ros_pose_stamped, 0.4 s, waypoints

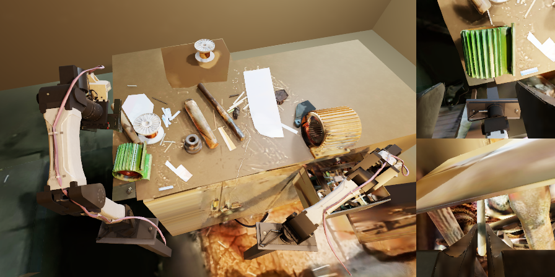R 330 -754 35, 14 -29 -95, -98 10 -18, 9. L 275 358 455, 45 0 -89, 1 -100 1, 87. Camera -149 -11 1064, 54 2 -84, 4 -100 0
right_pose: {position: {x: 0.3304, y: -0.7542, z: 0.0353}, orientation: {x: 0.652, y: -0.740, z: 0.157, w: 0.043}}
right_gripper: {position: 0.0094}
left_pose: {position: {x: 0.2746, y: 0.3583, z: 0.4550}, orientation: {x: 0.972, y: 0.005, z: 0.233, w: 0.003}}
left_gripper: {position: 0.0870}

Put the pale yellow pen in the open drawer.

right_pose: {position: {x: 0.3277, y: -0.7527, z: 0.0223}, orientation: {x: 0.653, y: -0.740, z: 0.151, w: 0.056}}
right_gripper: {position: 0.0000}
left_pose: {position: {x: 0.2746, y: 0.3584, z: 0.4553}, orientation: {x: 0.972, y: 0.006, z: 0.234, w: 0.003}}
